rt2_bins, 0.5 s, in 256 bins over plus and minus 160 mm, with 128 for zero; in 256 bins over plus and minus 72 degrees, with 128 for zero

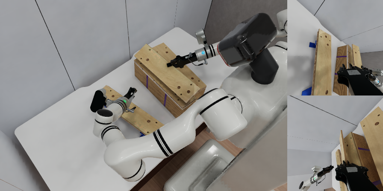R 381 -42 203, 54 76 -35, -3 -40 -92, 8. L 381 193 186, 39 -70 -60, 13 -60 79, 23. Camera -90 553 1032, 42 -38 -82, -67 -74 0

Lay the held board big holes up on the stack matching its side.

0 127 126 116 126 127 127 255 131 108 79 140 131 126 153
